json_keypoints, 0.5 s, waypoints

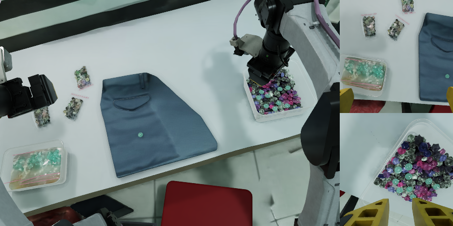R 409 -157 139, 6 0 -100, 76 -65 4, 23. L 239 372 304, 43 19 -88, 38 -92 -1, 94. Camera 3 -3 725, 45 14 -88, 6 -99 -12
{"right": {"points": [402.4, -157.1, 258.3, 393.0, -142.6, 137.6, 425.4, -170.5, 139.4]}, "left": {"points": [187.0, 349.9, 410.1, 260.5, 319.3, 303.6, 216.8, 425.0, 304.6]}}

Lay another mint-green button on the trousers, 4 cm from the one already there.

{"right": {"points": [416.8, -191.1, 204.4, 396.6, -179.6, 84.8, 431.7, -203.7, 84.2]}, "left": {"points": [186.9, 349.9, 410.1, 260.5, 319.3, 303.7, 216.7, 425.0, 304.6]}}
